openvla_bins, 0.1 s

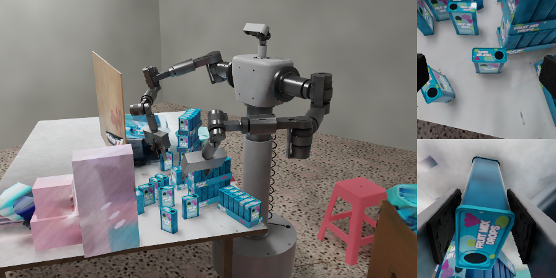R -260 103 2156, 19 84 51, -71 -24 66, 35. L -56 150 1574, -28 52 81, 91 -14 40, 94. Camera 922, 0 -94 -34

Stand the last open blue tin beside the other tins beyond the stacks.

127 128 128 128 128 128 73 128 128 128 128 128 128 255
